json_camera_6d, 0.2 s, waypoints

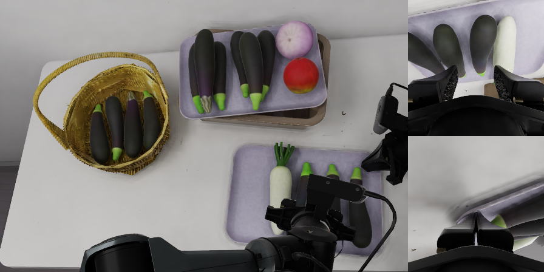R 336 58 859, -47 40 78, -38 71 -60, 0. L 191 138 770, 22 -8 97, -96 -22 20, 51. Camera 863, -17 -42 -89
{"right": {"position": [0.336, 0.058, 0.859], "rotation": [0.793, 0.582, 0.181, -0.382, 0.706, -0.596], "gripper": 0.000}, "left": {"position": [0.191, 0.138, 0.770], "rotation": [-0.194, 0.973, 0.128, -0.956, -0.217, 0.199], "gripper": 0.051}}

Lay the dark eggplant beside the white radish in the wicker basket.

{"right": {"position": [0.336, 0.058, 0.859], "rotation": [0.794, 0.580, 0.182, -0.385, 0.711, -0.589], "gripper": 0.000}, "left": {"position": [0.194, 0.132, 0.787], "rotation": [-0.194, 0.972, 0.130, -0.955, -0.218, 0.202], "gripper": 0.039}}
